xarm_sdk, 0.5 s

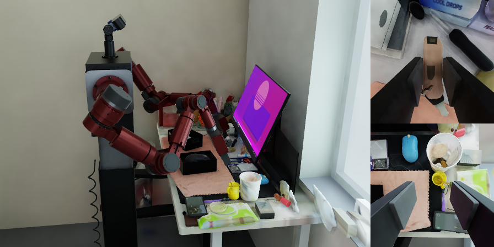R 459 -297 175, 40 0 -91, 1 -100 0, 45. L 596 292 44, 39 13 -91, 29 -96 -1, 24. Camera 79 -1767 882, 13 93 -34, 99 -14 0
right.set_servo_cartesian([459.1, -297.0, 175.1, 179.9, -23.9, 0.4])
right.set_gripper_position(493)
left.set_servo_cartesian([595.7, 291.7, 44.0, -179.6, -24.4, 16.7])
left.set_gripper_position(259)

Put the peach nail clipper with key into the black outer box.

right.set_servo_cartesian([459.1, -296.8, 175.2, 179.9, -23.9, 0.4])
right.set_gripper_position(484)
left.set_servo_cartesian([496.1, 288.8, 101.7, -181.1, -23.6, 48.7])
left.set_gripper_position(109)
